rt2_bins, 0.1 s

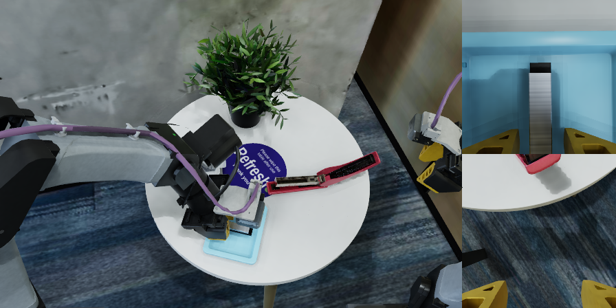R 254 -358 87, 15 44 -89, 94 -34 0, 42. L 180 -2 15, -13 -41 -90, -96 26 2, 24. Camera -116 3 718, 54 -2 -84, -1 -100 1

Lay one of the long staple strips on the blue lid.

0 128 128 128 128 128 128 139 128 127 128 128 128 128 189
